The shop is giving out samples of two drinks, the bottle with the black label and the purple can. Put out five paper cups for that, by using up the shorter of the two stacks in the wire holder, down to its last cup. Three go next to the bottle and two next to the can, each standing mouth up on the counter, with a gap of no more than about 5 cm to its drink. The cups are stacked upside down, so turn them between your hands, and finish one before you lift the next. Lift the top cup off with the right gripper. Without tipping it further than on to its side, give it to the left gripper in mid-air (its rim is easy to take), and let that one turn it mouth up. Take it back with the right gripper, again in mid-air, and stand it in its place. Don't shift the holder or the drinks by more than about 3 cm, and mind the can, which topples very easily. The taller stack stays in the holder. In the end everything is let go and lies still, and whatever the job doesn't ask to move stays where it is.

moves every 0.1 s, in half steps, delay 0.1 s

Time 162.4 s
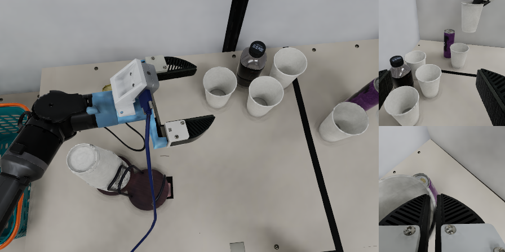C571 R618613304529570565583516446007 L503613305594520527529492405095

R562532493501516499494
R572544488499520499494
R554542490497516500494
R541556492499514501494
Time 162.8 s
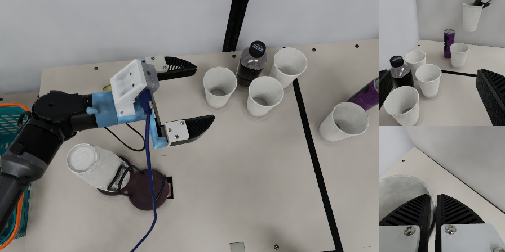C571 R629617303536569563577516439007 L503613305594520527529492405095

R535572492499516501494
R535584492499518501494
R527570492499514501494
R521560492497510500494
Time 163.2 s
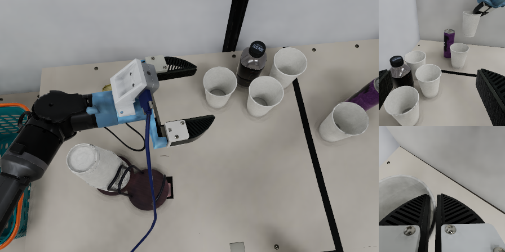C571 R635628302541569560572517432007 L503613305594520527529492405095

R515552495499508499494
R513548495499508499494
R510546496499508501494
R506538497
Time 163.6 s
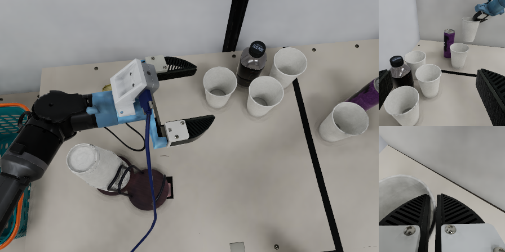C571 R638635301544569557568516429007 L503613305594520527529492405095

R503532500
R501528499499502501494
R501528499
R501526499497504500494
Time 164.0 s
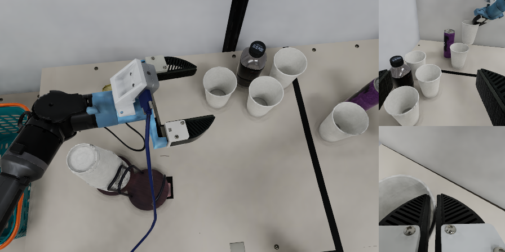C571 R639639301545569556566516427007 L503613305594520527529492405095

R500526500
R499522499
R494518500
R494514500
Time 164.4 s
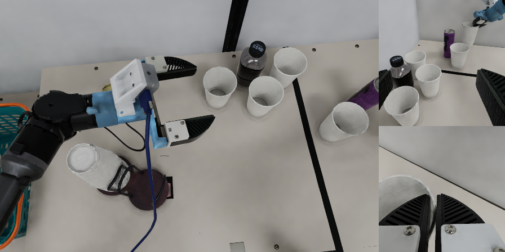C571 R641642300547569555565516425007 L503613305594520527529492405095

R493510502
R493510502
R493510502
R493510502
R494510500
R494508500
R497506500
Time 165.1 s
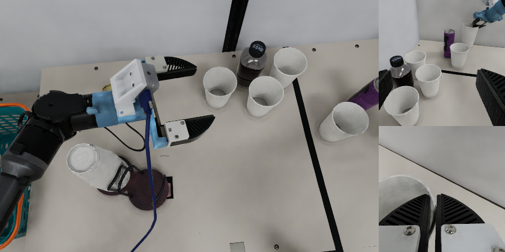C571 R640642300547569555565515426007 L503613305594520527529492405095

R497504500
R497504500
R497504500
R497504500
R497504500
R497504500
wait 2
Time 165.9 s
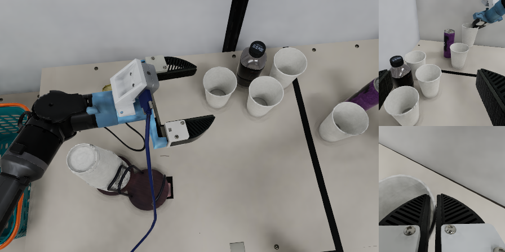C571 R640643300546570555565515426007 L503613305594520527529492405095

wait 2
R497528511
R496554524
R495566528
R495562526
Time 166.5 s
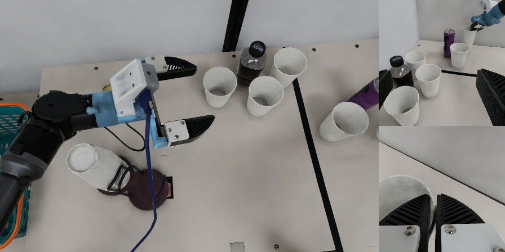C571 R639648302546570555565515426007 L503613305594520527529492405095

R496548521
R499530516
R500520511
R502508507503500500522
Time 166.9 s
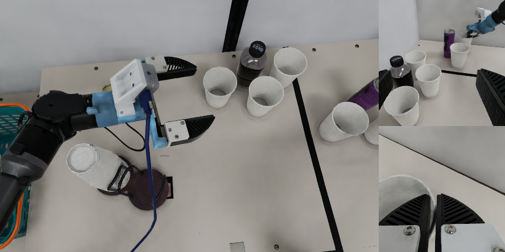C571 R638657305546570554565515425007 L503613305594520527529492405095

R502502504501500499522
R501500501500500500517
hold
hold
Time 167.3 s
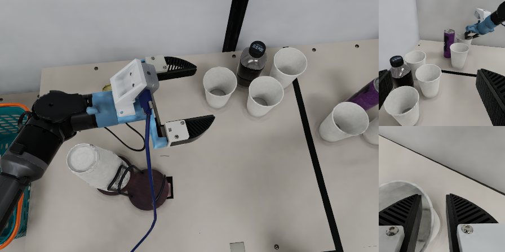C571 R638657306546570555565515425027 L503613305594520527529492405095

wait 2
R487462485
R475424471
R476388461500500500540
R488368461503500497540
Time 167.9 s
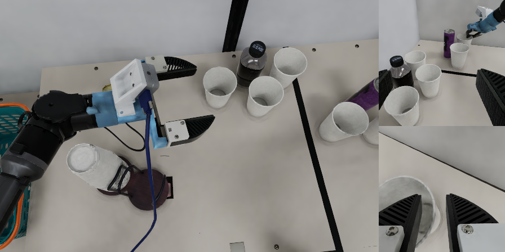C571 R636652304545571554565516425033 L503613305594520527529492405095

R509368459503500497529
R524374457500500497511
R519416471
R507454484
